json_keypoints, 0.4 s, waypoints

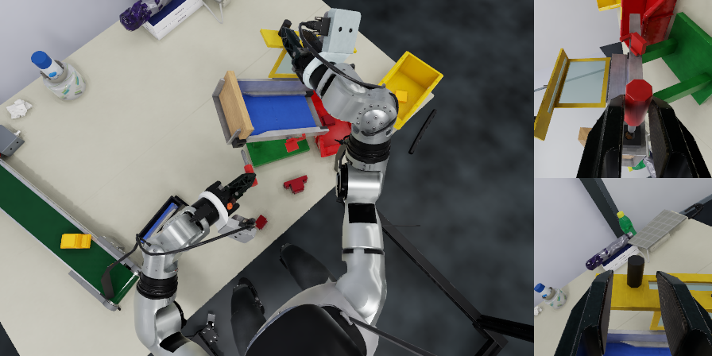R 413 -298 353, 95 -22 -20, -29 -84 -45, 31. L 289 -105 209, 13 -90 -43, 12 44 -89, 16. Camera 136 -33 823, 21 -16 -96, -60 -80 0
{"right": {"points": [298.2, -272.0, 377.3, 420.2, -276.8, 364.9, 405.3, -320.1, 341.6]}, "left": {"points": [272.8, 2.5, 260.3, 290.7, -97.1, 193.3, 286.3, -112.8, 224.9]}}

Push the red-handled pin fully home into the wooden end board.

{"right": {"points": [297.7, -272.4, 376.9, 419.8, -276.9, 364.6, 404.7, -320.8, 341.1]}, "left": {"points": [283.2, 2.2, 260.1, 298.3, -101.7, 201.1, 295.7, -110.3, 219.0]}}
